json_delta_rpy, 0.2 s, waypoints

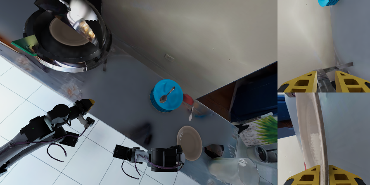R 125 -578 39, 48 -72 -50, -26 43 -86, 5. L 186 90 279, 75 -57 -32, -26 19 -95, 18. Camera -4 0 988, 42 -17 -89, 23 -93 28

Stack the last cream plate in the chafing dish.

{"right": {"position": {"x": -4.5, "y": 4.0, "z": 57.7}, "rotation": {"roll": -7.6, "pitch": -4.3, "yaw": 1.0}, "grip": 0.00}, "left": {"rotation": {"roll": 0.2, "pitch": 0.2, "yaw": -0.2}, "grip": 0.19}}
